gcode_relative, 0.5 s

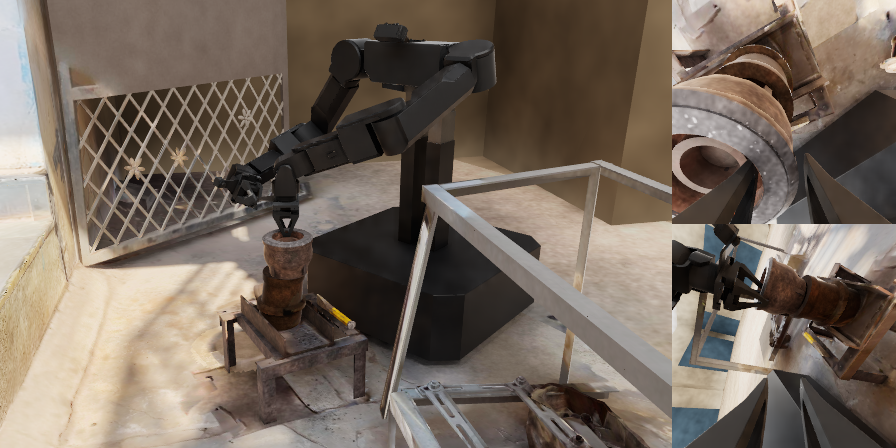R 471 -285 427, 34 91 -24, 28 -34 -90, 25. L 567 -53 422, 0 -1 -100, -71 -71 0, 35. Base. Camera 1593 1042 989, -70 -63 -34, -67 74 0

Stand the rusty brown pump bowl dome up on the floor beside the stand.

T1 G91 G1 X0.0 Y0.0 Z0.0 A0.0 B0.0 C0.0 S24.1
T2 G91 G1 X0.7 Y2.7 Z-6.8 A0.2 B0.1 C0.3 S34.9
